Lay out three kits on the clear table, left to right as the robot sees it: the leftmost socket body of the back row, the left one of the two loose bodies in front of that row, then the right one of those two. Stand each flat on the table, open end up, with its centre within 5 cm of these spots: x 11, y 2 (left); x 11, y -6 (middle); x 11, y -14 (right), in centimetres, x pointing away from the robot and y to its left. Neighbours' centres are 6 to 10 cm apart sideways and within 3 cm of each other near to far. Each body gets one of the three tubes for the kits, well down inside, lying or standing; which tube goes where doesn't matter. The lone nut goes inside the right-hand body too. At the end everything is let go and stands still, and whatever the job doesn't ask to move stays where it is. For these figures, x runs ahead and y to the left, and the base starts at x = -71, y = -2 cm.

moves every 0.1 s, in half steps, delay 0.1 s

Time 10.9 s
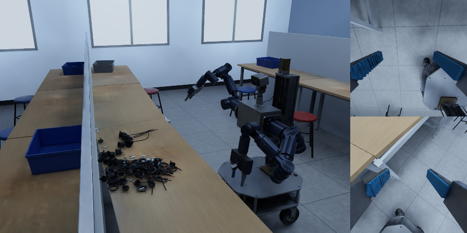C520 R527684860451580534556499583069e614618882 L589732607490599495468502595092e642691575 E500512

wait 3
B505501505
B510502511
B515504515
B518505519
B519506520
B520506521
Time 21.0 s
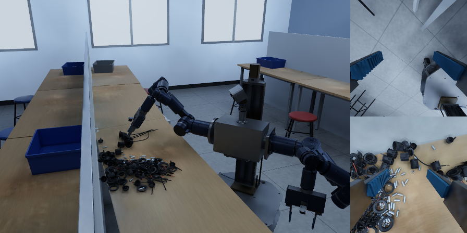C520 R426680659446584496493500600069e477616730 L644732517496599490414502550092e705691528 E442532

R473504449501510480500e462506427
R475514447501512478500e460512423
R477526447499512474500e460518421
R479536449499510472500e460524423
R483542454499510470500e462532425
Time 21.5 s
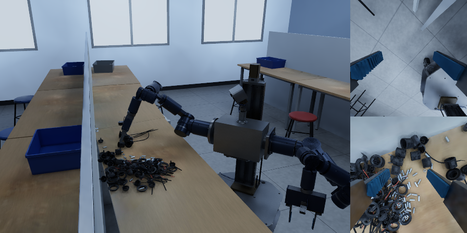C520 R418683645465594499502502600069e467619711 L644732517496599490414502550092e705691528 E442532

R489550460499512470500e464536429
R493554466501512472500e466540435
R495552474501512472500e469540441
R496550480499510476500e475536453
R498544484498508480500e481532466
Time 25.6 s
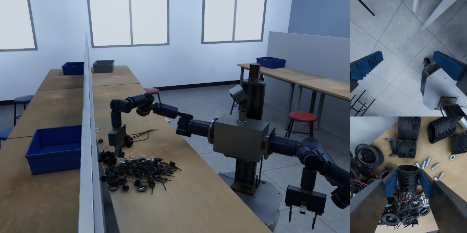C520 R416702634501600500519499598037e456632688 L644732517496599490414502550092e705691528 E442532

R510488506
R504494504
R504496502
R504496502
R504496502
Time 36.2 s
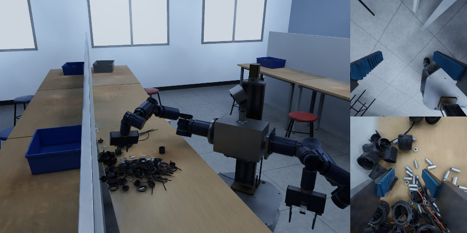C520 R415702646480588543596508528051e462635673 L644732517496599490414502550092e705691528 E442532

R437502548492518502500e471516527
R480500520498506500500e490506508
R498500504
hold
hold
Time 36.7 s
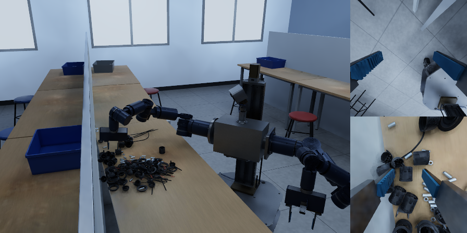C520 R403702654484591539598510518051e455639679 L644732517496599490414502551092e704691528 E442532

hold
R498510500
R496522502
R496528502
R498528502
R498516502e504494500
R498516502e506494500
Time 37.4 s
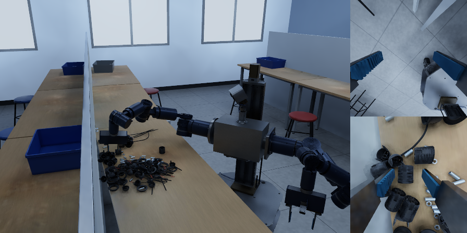C520 R402708655484590540598509518051e453640680 L644732517496599490414502551092e704691528 E442532

R500522502
R500526504
R498526504
R498518504
R500508502
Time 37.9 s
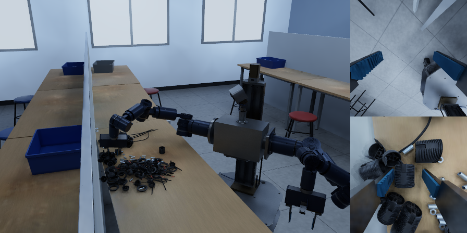C520 R402714655484591539598510518051e453641681 L644732517496599490414502551092e704691528 E442532

R500506500
R500504500500500502477
R500500500500500502477
R498498500500500500492
R500500502500500500492
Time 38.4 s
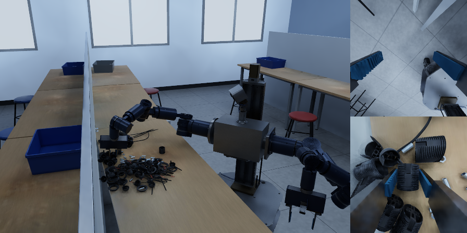C520 R402715655483590539598510518037e452641682 L644732517496599490414502551092e704691528 E442532

R500500500500500500492
R500488500
R500480500
R500476500
R500472500
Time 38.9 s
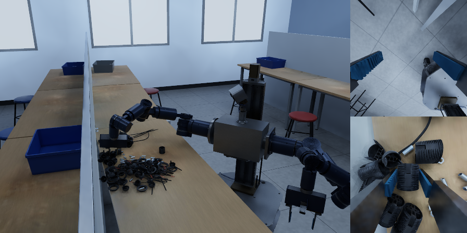C520 R402713656484590540598510518037e453640681 L644732517496599490414502551092e704691528 E442532

R500472500
R500472500
R500472500
R500472500
R500474500
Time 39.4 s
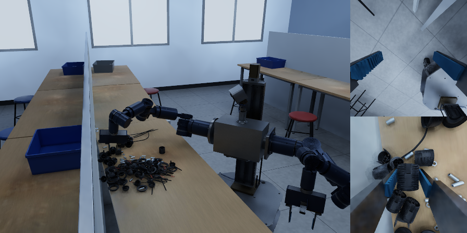C520 R402706656484590539598510518037e455639680 L644732517496599490414502551092e704691528 E442532

R500488500
hold
hold
hold
R502498506500498498490e500496506
R509494522498494490490e495488526
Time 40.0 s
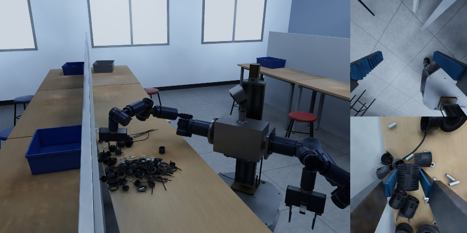C520 R402703656484590539598510519037e455637683 L644732517496599490414502551092e705691528 E442532

R519492542492488480490e493480554
R532494563489482470490e490474582
R548498577485476462490e489476604
R568506582477470453490e493482622
R590516581469466447490e496494636
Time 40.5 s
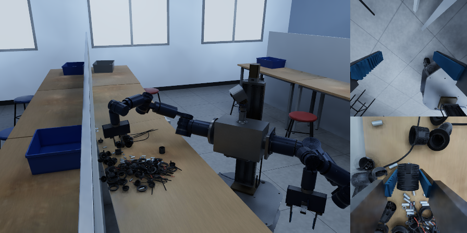C520 R411702670503596529592486537037e453633699 L645732517496599490413502550092e705691529 E442532

R610522573462464443490e500510642
R628524560454460443490e504526640
R639520542446458442490e506542634
R643510526442458444490e507556618
R640502516441460450490e507564602
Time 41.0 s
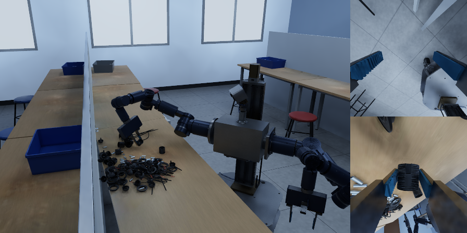C520 R445708686549587499554471579037e454639735 L645732517496599490413502550092e705691529 E442532

R626492510443464456490e508564582
R606484505451470463490e506558562
R578484502463478473490e503548542
R544488501476488485490e503528524
R516494500492496496490e502510510
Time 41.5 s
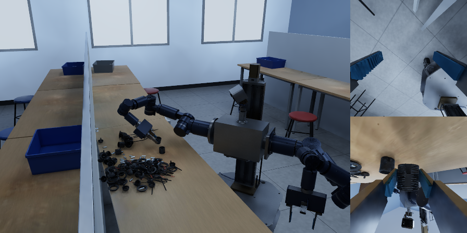C520 R473705688577562484522498598037e455653753 L645732517496599490414502550092e705691528 E442532

hold
hold
hold
hold
R500512498
R502524496500500498490
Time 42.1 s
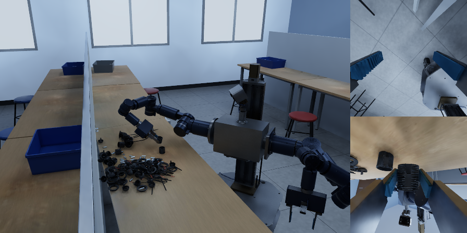C520 R474705688578560484520500598037e455654754 L645732517496599490414502550092e705691528 E442532

R504526498
R502524498
R500524498
R500524500e496516506
R500516500e498514506
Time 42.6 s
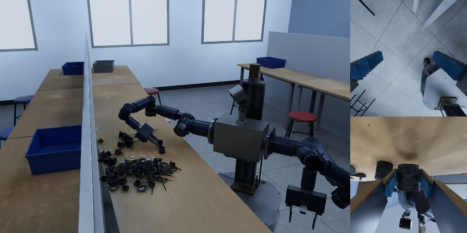C520 R475712688579560484520500598037e454656754 L645732517496599490414502550092e705691528 E442532

R500510500
R500502500500502500514
R500500500500502500514
hold
hold
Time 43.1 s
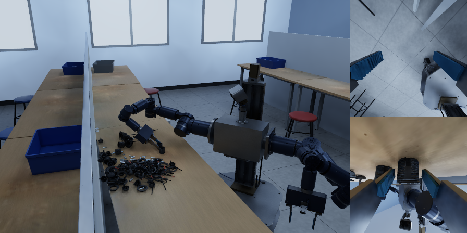C520 R475714688579559483521500598050e454658755 L645732517496599490414502550092e705691528 E442532

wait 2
R500486500
R500476500
R500472500
R500472500
R500472500
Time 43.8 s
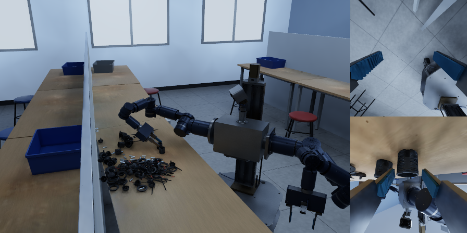C520 R475710688579560484521499598050e454657755 L645732517496599490414502550092e705691528 E442532

R500472500
R500482500
R498484500500500508500
R496478498502502516500
R490478496503502524500
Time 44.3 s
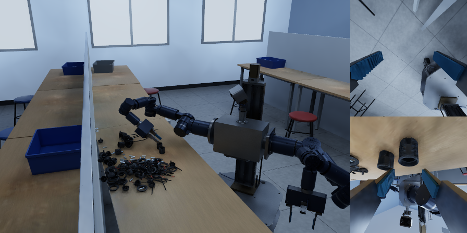C520 R474704688576563483522500598050e455656756 L645732517496599490414502550092e705691528 E442532

R486478496505502532500
R486480496505500534500
R484480496503498534500
R482480496503498534500
R482482494505496534500
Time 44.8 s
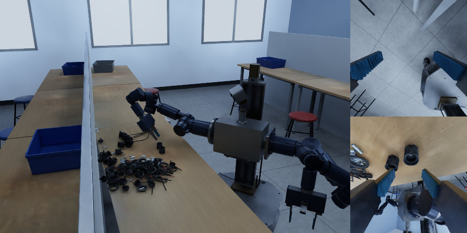C520 R471698687554583486522502598050e459649756 L645732517496599490414502550092e705691528 E442532

R480484493505494532500
R480482495503494532500
R480482493503494528500
R480482493503494522500
R490490498502498512500
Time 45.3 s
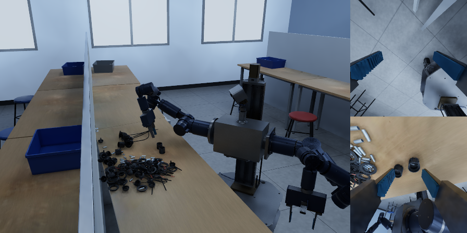C520 R465694685529595492516504599050e464640754 L645732517496599490414502550092e705691528 E442532

hold
hold
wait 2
R494502496e500498498
R480512487500504508500e504490494
R461522479501506520500e510480490
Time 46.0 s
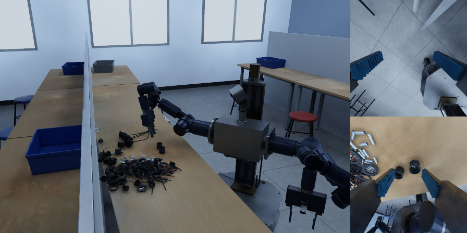C520 R463694684524597492516504599050e465638752 L645732517496599490414502550092e705691528 E442532

R441528472503508530500e514470482
R423532470503508536500e519464476
R409530470503506542500e523458473
R397524471505502548500e529456469
R393516475505496552500e533454467
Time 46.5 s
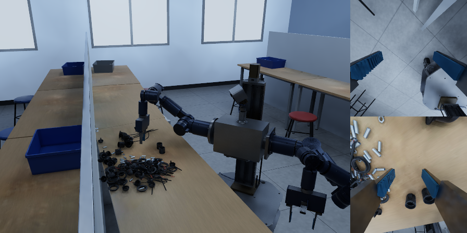C520 R443702676491599494520508598050e470629747 L645732517496599490414502550092e705691528 E442532

R395506475505490552500e537456467
R401496477505484548500e539458467
R415490478505480544500e543460467
R431488480507476540500e543464469
R446488483509474534500e539470471
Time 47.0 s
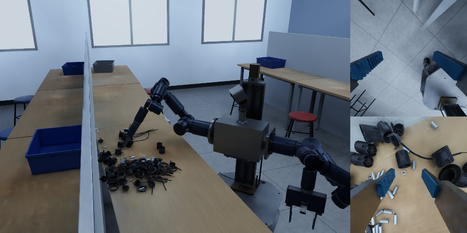C520 R417703670449585493502509600050e480618738 L645732517496599490414502550092e705691528 E442532

R460492483509474526500e537474473
R474496485507476520500e533478477
R486498490506480514500e528484483
R494500494506486508500e520488487
R498500498504492504500e510494492
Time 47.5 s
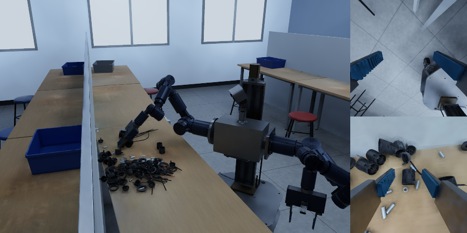C520 R408702666435574486480501598050e488612732 L645732517496599490414502550092e705691528 E442532

Re504498498
hold
hold
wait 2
R498510500
R498522500500502500500
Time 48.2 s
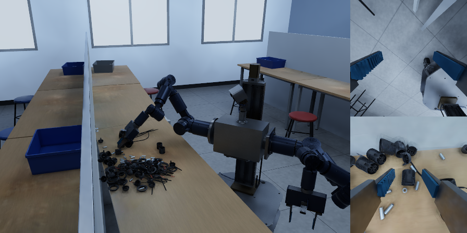C520 R408703666434573485477500597050e489612731 L645732517496599490414502550092e705691528 E442532

R498526500
R498518502
R496518500
R494524498
R494526500
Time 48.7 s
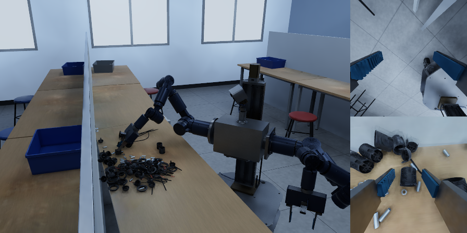C520 R407708666433573485478500598050e487612728 L645732517496599490414502550092e705691528 E442532

R494526500
R496518500
R498510500
R498506498
R500504498500502500478
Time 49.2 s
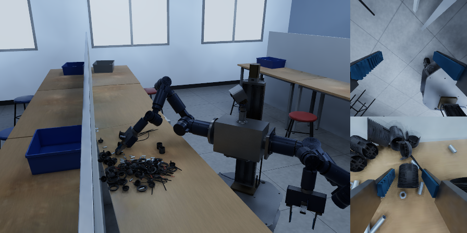C520 R406713665434573485478500598050e483613727 L645732517496599490414502550092e705691528 E442532

R500500500500502502478
R500498500500500502493
R500500500500500500493
R500500502500500500492
R500490500
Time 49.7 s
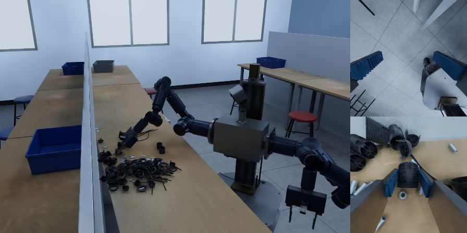C520 R406714665433573486479500598036e482613726 L645732517496599490414502550092e705691528 E442532

R500480500
R500474500
R500470500
R500470500
R500472500
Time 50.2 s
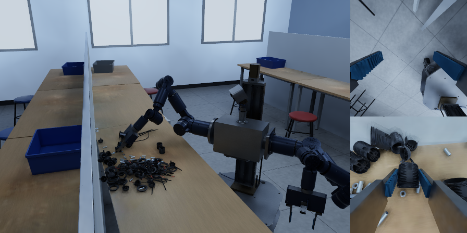C520 R406709666433573486479499598036e486612727 L645732517496599490414502550092e705691528 E442532

R500484500
R502484502498504492490
R504478504498508486490
R510478504497514478490
R512480508497516472490
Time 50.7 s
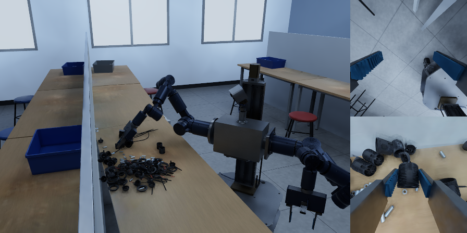C520 R407703666439578488482501598036e487612729 L645732517496599490414502550092e705691528 E442532

R514484510497518468490
R516484508499516468490
R518484510499514468490
R516484512501514468490
R516486512501512468490
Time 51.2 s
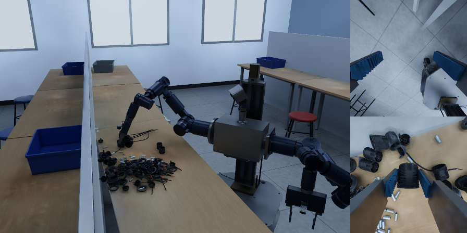C520 R411697668463593494497505600036e479615729 L645732517496599490414502550092e705691528 E442532

R518486512501510468490
R518486512501510468490
R518486512501510468490
R518486512503506480490
R516486512502502492490
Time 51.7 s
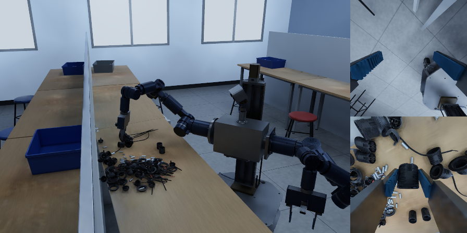C520 R416693671490599497507504600036e471618724 L644732517496599490414502550092e705691528 E442532

R508492508
R502498504
hold
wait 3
R507504520500504494490e500504516
R538520563497514478490e497516550
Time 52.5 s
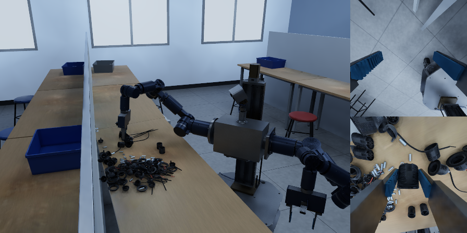C520 R418692673493600497508503600036e471619726 L645732517496599490414502550092e705691528 E442532

R579538604495522458490e496534588
R619550618492522440490e491558610
R645552606488518428490e487580616
R654540585486508424490e483594604
R642524560484496430490e482596582
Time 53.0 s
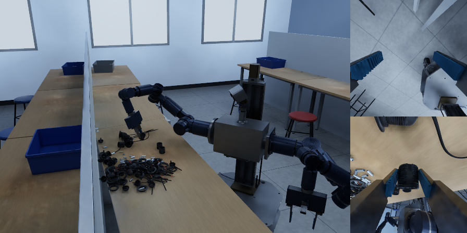C520 R447703699543590489525500597036e469632747 L645732517496599490413502550092e705691529 E442532

R611510537486490444490e484582556
R565502520491492466490e489552528
R522500507496498488490e496520510
hold
hold
